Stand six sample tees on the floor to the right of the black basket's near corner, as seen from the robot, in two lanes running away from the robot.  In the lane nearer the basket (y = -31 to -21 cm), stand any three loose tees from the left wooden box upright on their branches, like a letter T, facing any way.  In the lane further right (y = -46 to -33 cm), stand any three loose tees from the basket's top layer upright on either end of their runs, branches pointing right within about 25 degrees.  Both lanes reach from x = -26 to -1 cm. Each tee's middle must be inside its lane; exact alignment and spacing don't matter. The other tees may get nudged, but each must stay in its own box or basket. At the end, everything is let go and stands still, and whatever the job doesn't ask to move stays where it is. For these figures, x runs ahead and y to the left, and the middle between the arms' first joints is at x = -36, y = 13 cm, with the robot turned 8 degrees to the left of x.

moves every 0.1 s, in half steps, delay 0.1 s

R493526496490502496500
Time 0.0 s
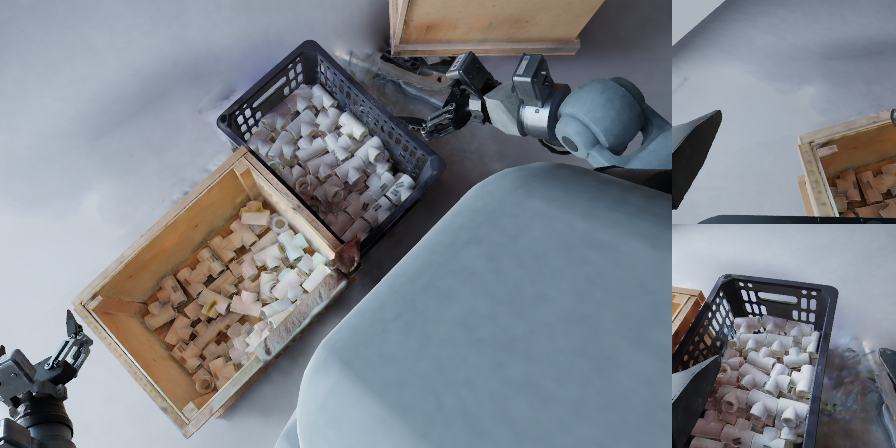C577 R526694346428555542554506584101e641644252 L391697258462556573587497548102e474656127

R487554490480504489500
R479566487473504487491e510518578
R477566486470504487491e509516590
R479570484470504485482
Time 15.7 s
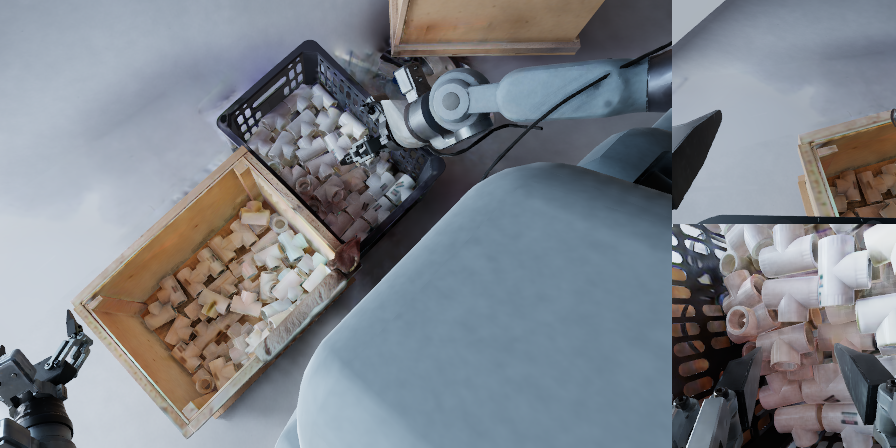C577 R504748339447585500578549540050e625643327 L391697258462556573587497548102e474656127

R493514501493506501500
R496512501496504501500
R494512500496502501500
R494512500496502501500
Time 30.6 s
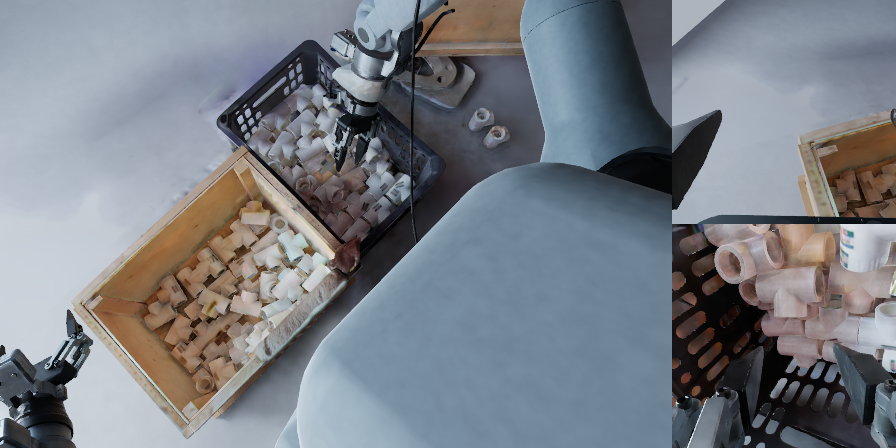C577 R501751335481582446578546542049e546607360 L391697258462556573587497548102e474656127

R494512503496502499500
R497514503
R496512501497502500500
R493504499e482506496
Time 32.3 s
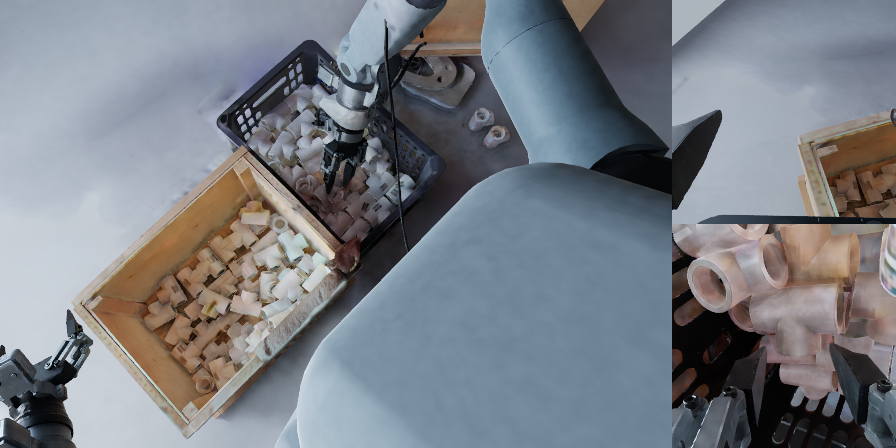C577 R496766327484583446580543542044e534618356 L391697258462556573587497548102e474656127

R499518484500500500460
R501508493500500500460e508510503
R501502499500500500467e511506503
R500500497497500500468
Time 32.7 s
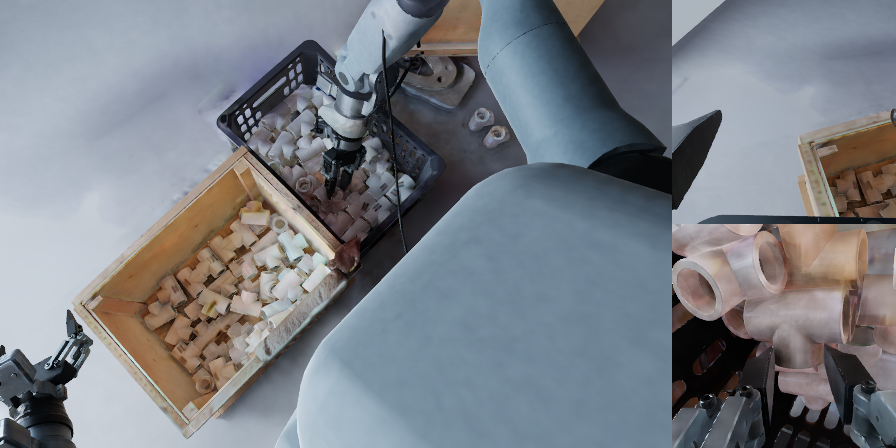C577 R496768325484583447580543543032e534620356 L391697258462556573587497548102e474656127

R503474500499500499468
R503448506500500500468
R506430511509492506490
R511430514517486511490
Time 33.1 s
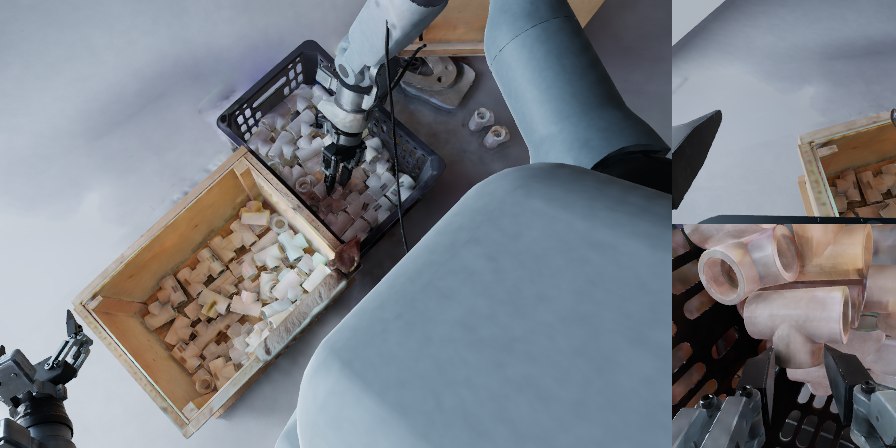C577 R496760327484584449578543546032e537612357 L391697258462556573587497548102e474656127

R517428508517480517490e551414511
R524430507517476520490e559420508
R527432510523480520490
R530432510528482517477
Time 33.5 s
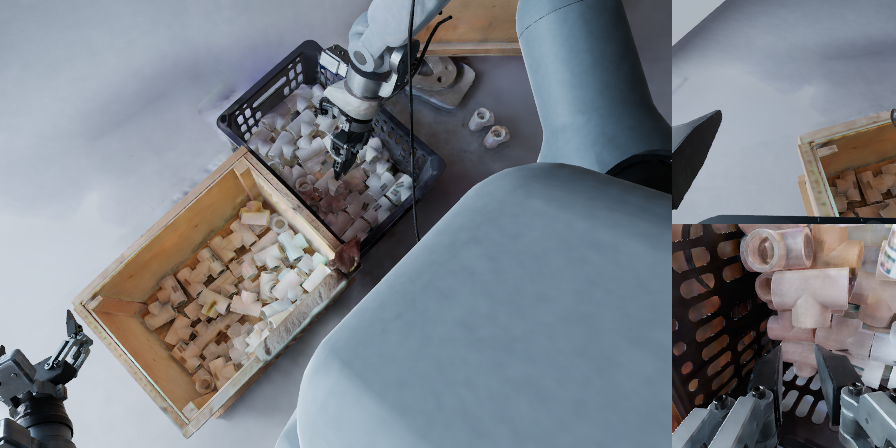C577 R499746331478589460564544564003e546596358 L391697258462556573587497548102e474656127

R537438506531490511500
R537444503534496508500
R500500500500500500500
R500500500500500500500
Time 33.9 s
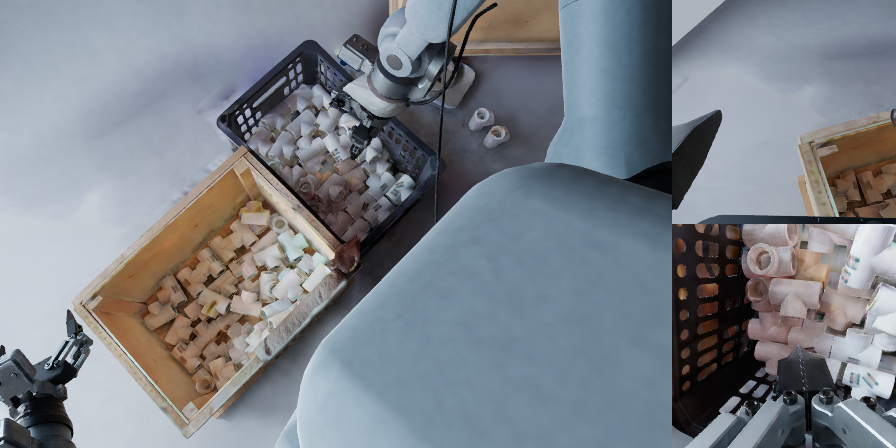C577 R504737331475593472558537572000e554583357 L391697258462556573587497548102e474656127

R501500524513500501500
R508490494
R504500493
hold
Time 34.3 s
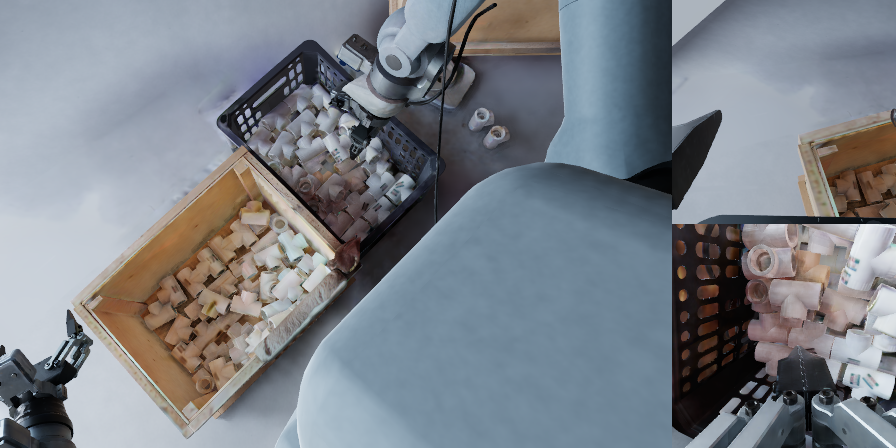C577 R504737334474594478558534574000e554583357 L391697258462556573587497548102e474656127

hold
R501498490489510497515
R500496483476522493515
R493512487469524497534
R490528493467518502526
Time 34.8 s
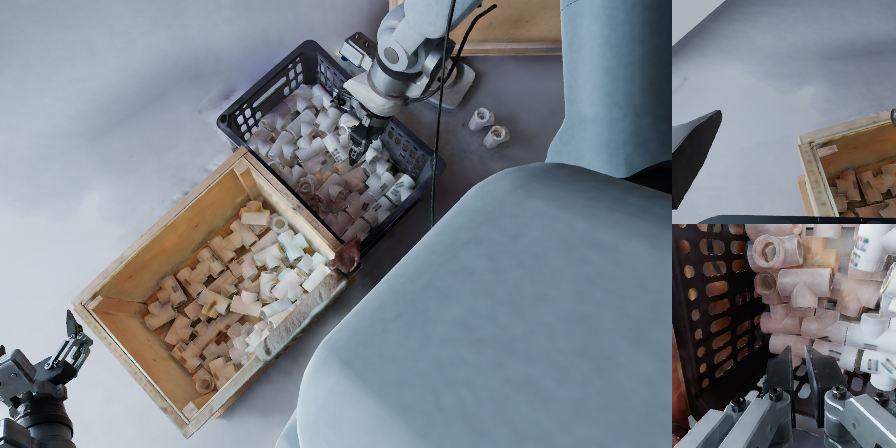C577 R503737331473590467567542561019e555587358 L391697258462556573587497548102e474656127

R494540503473510499534
R490538510482504499522
R489532511486502500513
R493526507489502500500
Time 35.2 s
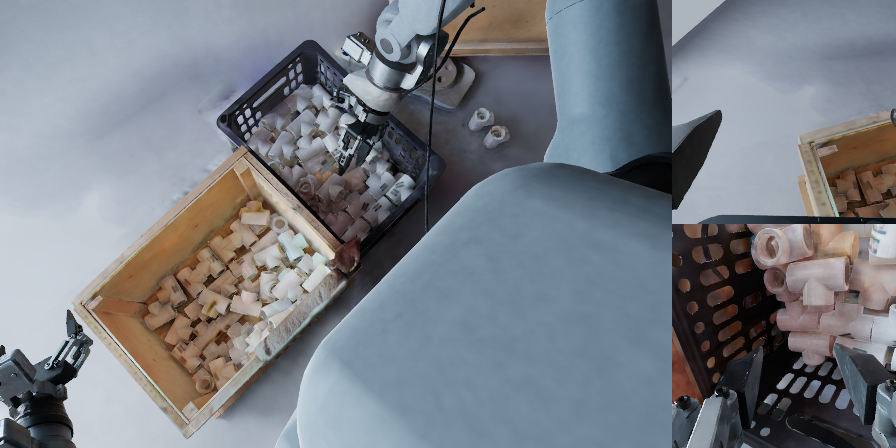C577 R502744331472584454570551550052e553597360 L391697258462556573587497548102e474656127

R497518506493500499500
R497514503
R494514503497500497500
R497514500497500494500e465512496
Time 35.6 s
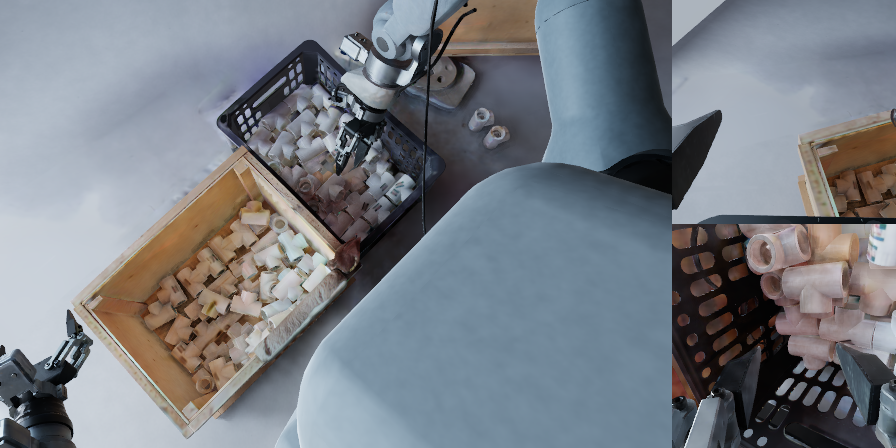C577 R502747332473583451571552548052e550601360 L391697258462556573587497548102e474656127

R496512501497500494500e460510494
R500514503497498494500
R504516504
R501510501
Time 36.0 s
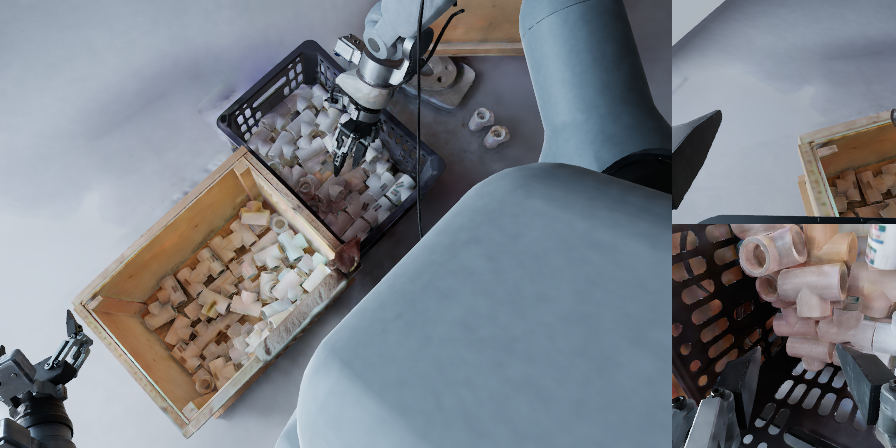C577 R501749333476583449572551547052e546603360 L391697258462556573587497548102e474656127

hold
hold
hold
R494522492499502501500
R491544486499504504500
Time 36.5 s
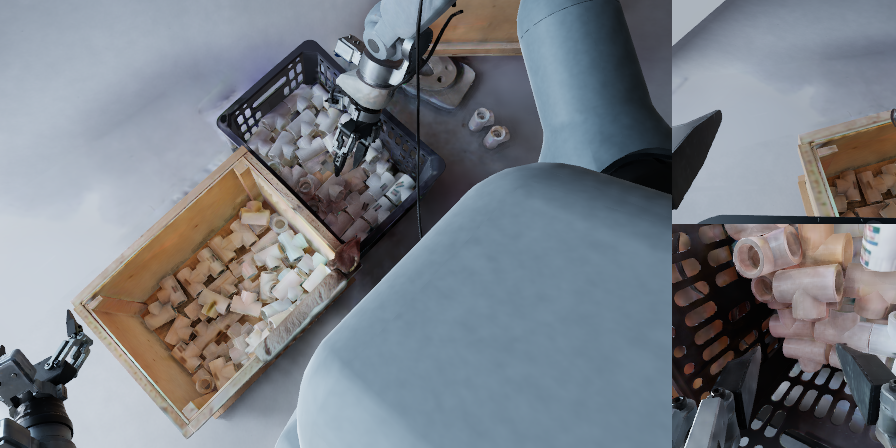C577 R500751333475582449572551547052e545606360 L391697258462556573587497548102e474656127

R494554480499504504492
R496554482500504506492
R493542484501502504493
R494534486
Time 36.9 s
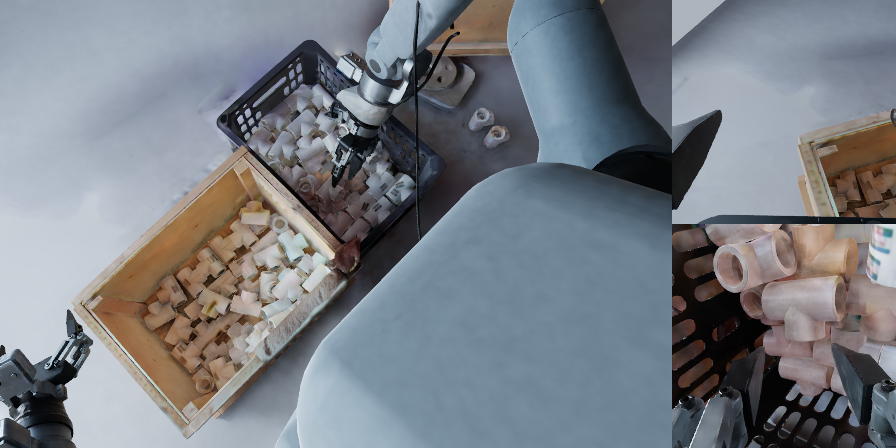C577 R500761329471581450572553545045e543614359 L391697258462556573587497548102e474656127

R490526487
R493524487
R494524486
R491524486
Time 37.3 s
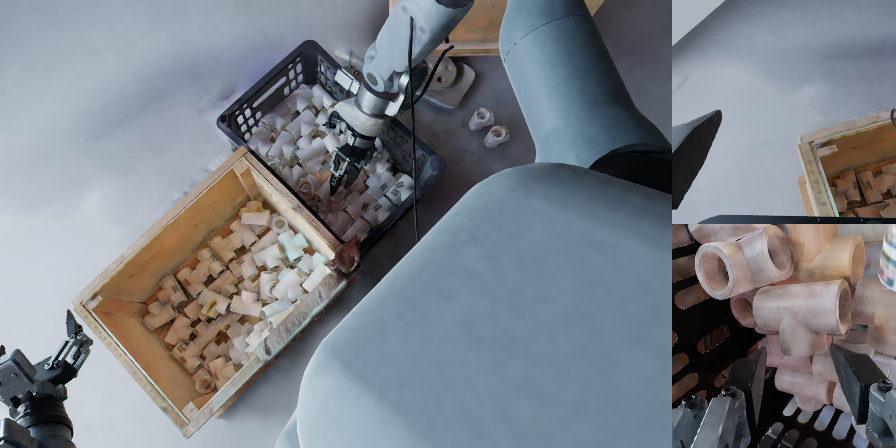C577 R498766326471581450572553545044e542619358 L391697258462556573587497548102e474656127

R496516490499500501460
R499506499500502500460
R501502501500502500466
R501500501500500500468
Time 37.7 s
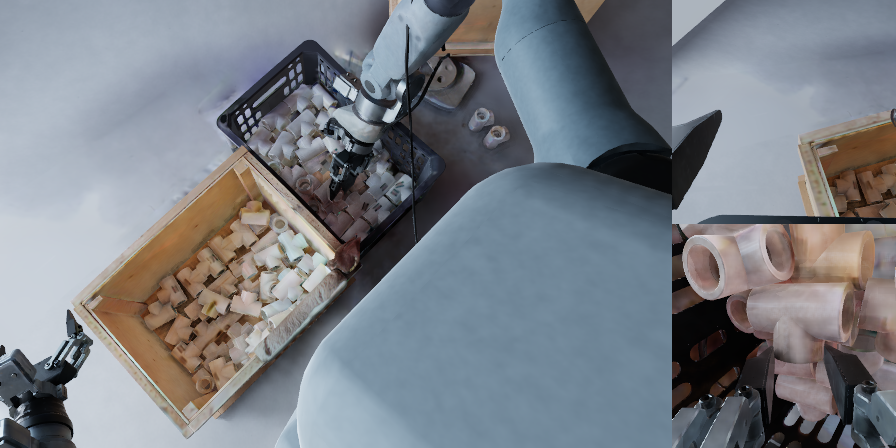C577 R497767325470581449572554544033e541620358 L391697258462556573587497548102e474656127

R503474506500500500468
R504450510500500500468
R506426514506496500490
R509418508511494500490e542412511
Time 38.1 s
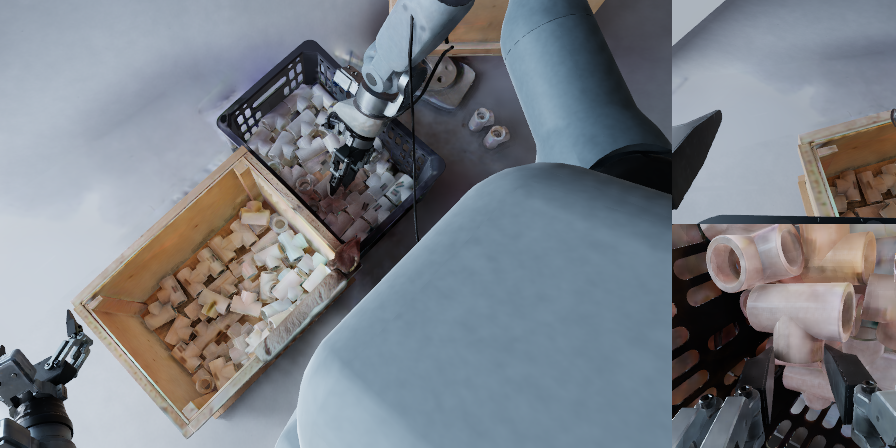C577 R498760327471582451571553546033e544612359 L391697258462556573587497548102e474656127

R510410499518488499490e541396504
R511406486524484496490
R508412480525476494490
R513422482524472493490
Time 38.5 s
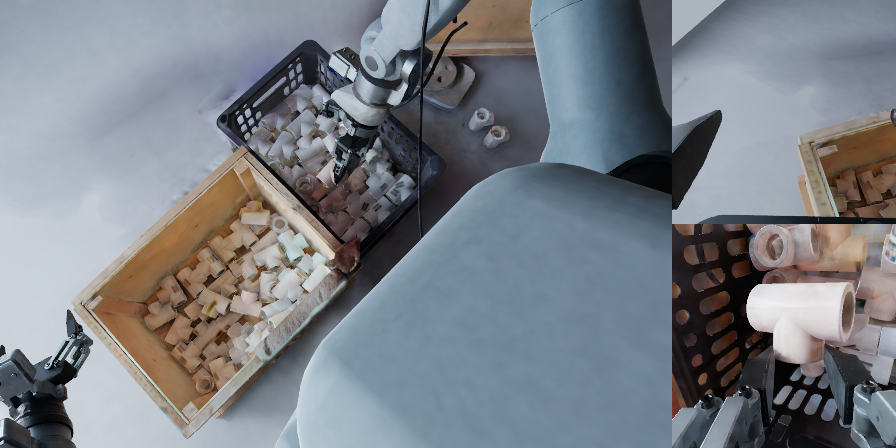C577 R500743327478590463567541562033e549593358 L391697258462556573587497548102e474656127

R514430491524472499490e514418480
R516432499525474506490e535424482
R518440504524482515490
R520446506523484523490
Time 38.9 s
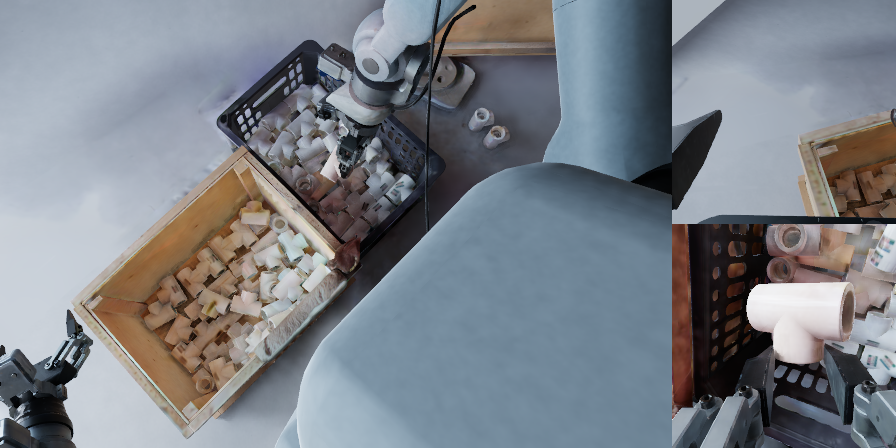C577 R502730327480595477552530580033e552578355 L391697258462556573587497548102e474656127

R521470501513494513490
R510488493
R503498497
hold
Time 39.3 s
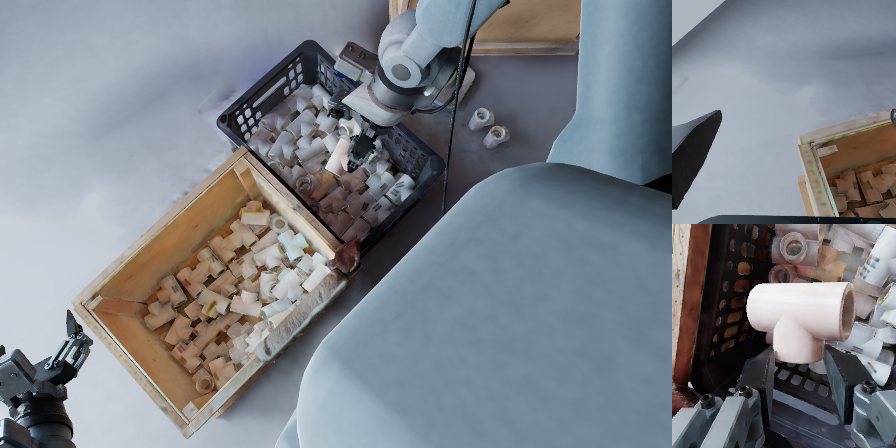C577 R504726327475595482548528583033e559572353 L391697258462556573587497548102e474655127

hold
R525494508507494501490 L511512500494506500500
R551490517516488504490 L524526501487510499500
R567490518518486504490 L531536503482512499500e448442482
R569492515520486506490 L534534503482514499500e435430480
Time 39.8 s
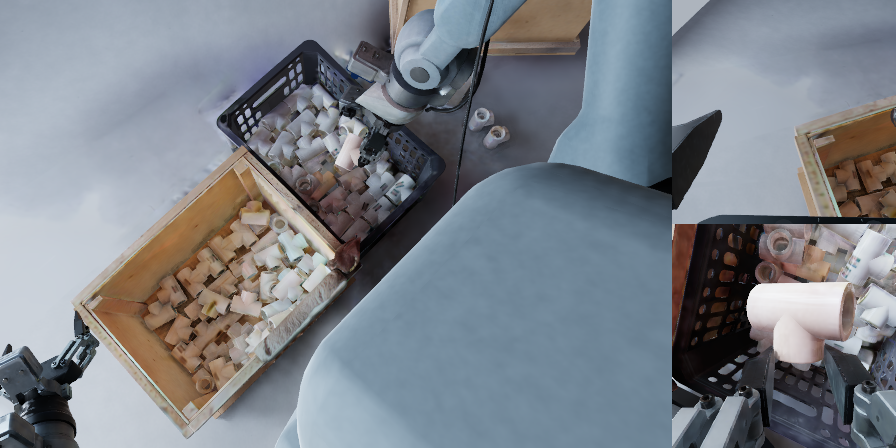C577 R512725330474596489541521589033e564570352 L394700258465561571590500544102e469651126

R569494518521484507490e551486491 L535536501482516499493
R572496515520484506490e551490491 L534538500483514497493
R569500518520484508490 L533538501483514497489e436442502
R569502518521484510490 L531534503483514497493e425430504
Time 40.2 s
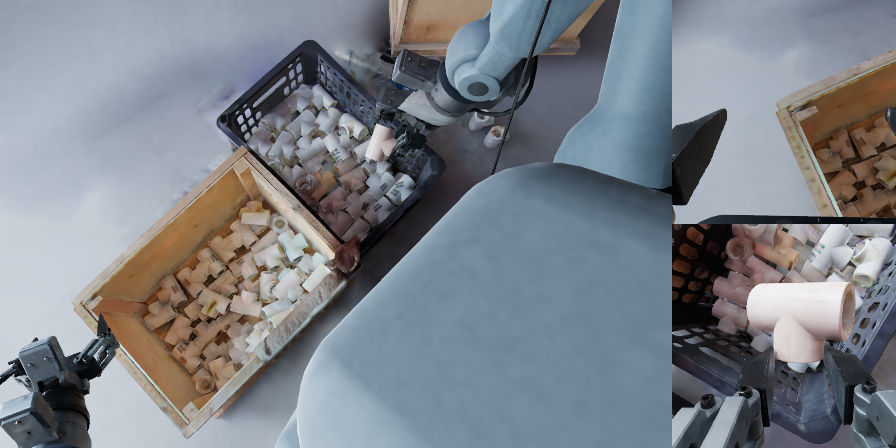C577 R526724334468595501527508596033e572567350 L400707259473570566594503535094e458641125

R574506520523484508490 L533538498480514497489
R575506518521484507490 L533540498482514496492
R575510518523484506490 L531538503484516496488e425434527
R575514518524484504490e533530510 L528538503486516494491e414418536
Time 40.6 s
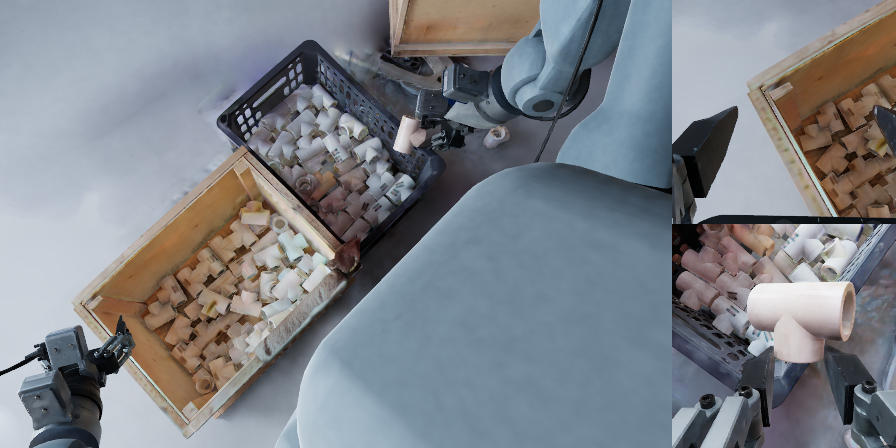C577 R539725338460591513514492599033e577569351 L407714260482578560597504524081e444629129

R575520518524484504490e542540511 L527540499486516494487
R574522522524486504490 L525540500486516494491
R575528521524486501490 L523538503486516494488e470510527
R574532520525486500490 L518538501486516494492
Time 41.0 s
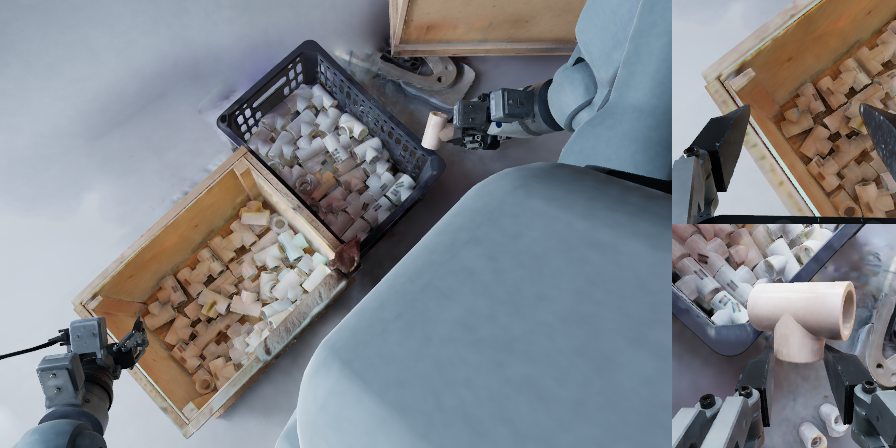C577 R553729341454586524502475597033e585578353 L413722259492585553599502511067e432622135

R569538518525486497490 L523538508489516494490
R568542517525488497490 L517536508487514499493
R564544518525488497490 L520536508487514499493e475524531
R562546517525490497490 L521536510486514500500e452490545
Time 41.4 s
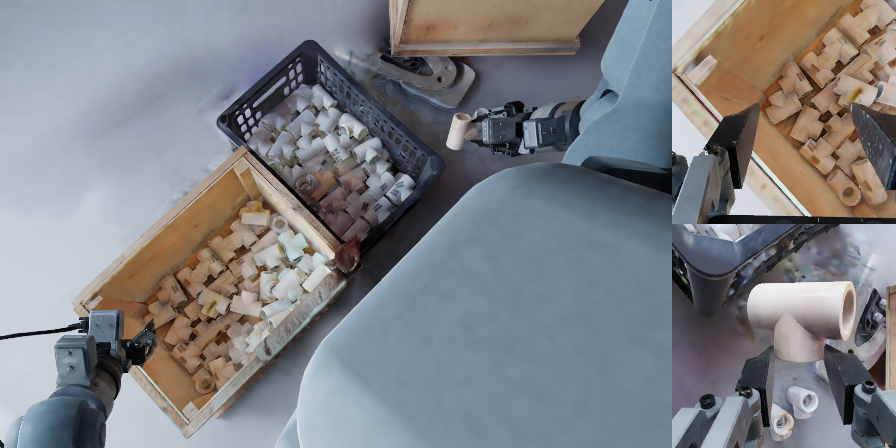C577 R566737344452581534492457590033e597590352 L418730260500589545600500500056e430631139

R558546518524490499490 L517538506486514503500
R558548515524490499490 L517540503484516504500
R557550520524488499490 L518540501482516504500
R557552517524490499490 L517540503483514506500e437464578
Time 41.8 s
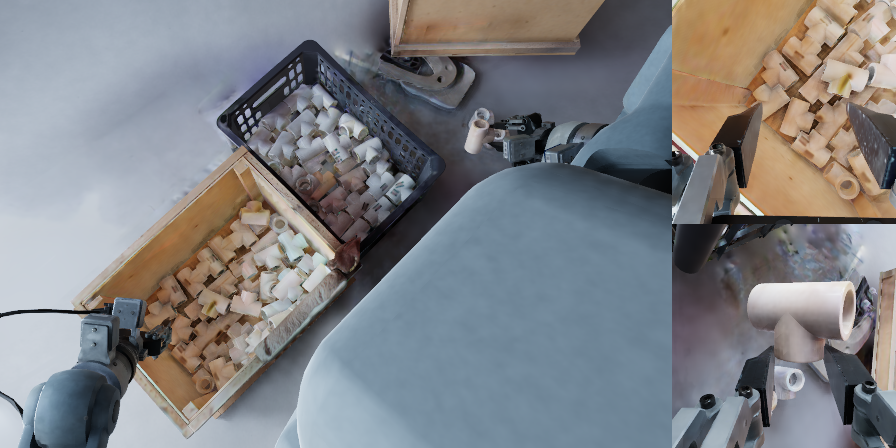C577 R576747346448574543485443580033e615603343 L423738261503593536600501491054e420628151

R558552521524490499490 L517542503482516507500e439466586
R558552518521490499490 L517544500480516506500e444470593
R558550524524490499490 L513540501483514506500
R555550527525490500490 L510540499483512506500
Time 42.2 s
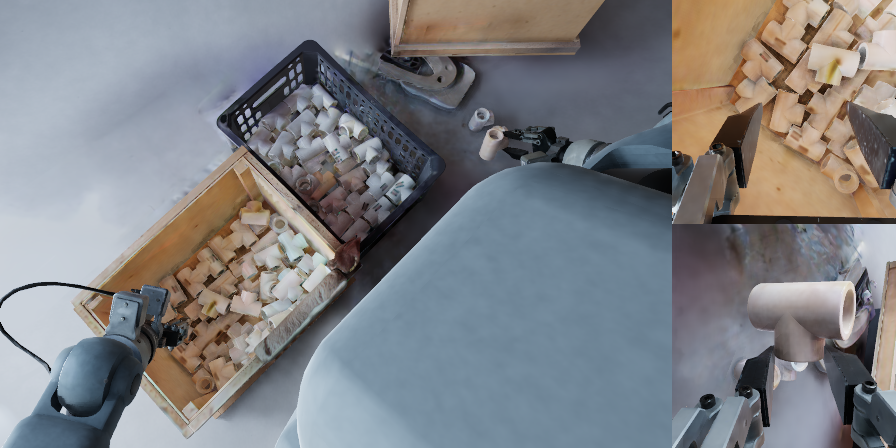C577 R586758347444567549478431569033e633616325 L427746262502597525598502481054e410623167

R557552522523490500490 L514540500484512504500e468484589
R558554521523490500490 L511540503486514506500
R557554520523490500490 L513540501484512504500
R557558517524488499490 L517540500486512503500e483494588
